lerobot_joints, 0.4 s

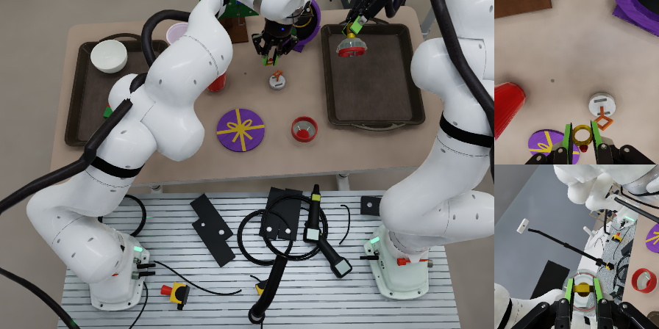R joints -7 29 1 -79 55 42 -70, 460 -268 292, -78 61 -12, 40 34 -85, 29. L joints -47 50 7 -47 -4 85 -45, 521 -73 103, -17 17 -97, 6 -98 -18, 27. Camera -223 25 1105, 38 -1 -93, -6 -100 -1
{"right_j1.pos": -6.9, "right_j2.pos": 29.0, "right_j3.pos": 0.7, "right_j4.pos": -78.8, "right_j5.pos": 54.6, "right_j6.pos": 41.6, "right_j7.pos": -70.1, "right_grip.pos": 33, "left_j1.pos": -47.4, "left_j2.pos": 50.0, "left_j3.pos": 7.3, "left_j4.pos": -47.3, "left_j5.pos": -4.4, "left_j6.pos": 85.0, "left_j7.pos": -44.6, "left_grip.pos": 31}

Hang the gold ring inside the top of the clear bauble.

{"right_j1.pos": -6.9, "right_j2.pos": 29.0, "right_j3.pos": 0.7, "right_j4.pos": -78.8, "right_j5.pos": 54.6, "right_j6.pos": 41.6, "right_j7.pos": -70.1, "right_grip.pos": 0, "left_j1.pos": -61.1, "left_j2.pos": 38.8, "left_j3.pos": 13.2, "left_j4.pos": -66.9, "left_j5.pos": 17.0, "left_j6.pos": 89.8, "left_j7.pos": -40.2, "left_grip.pos": 0}
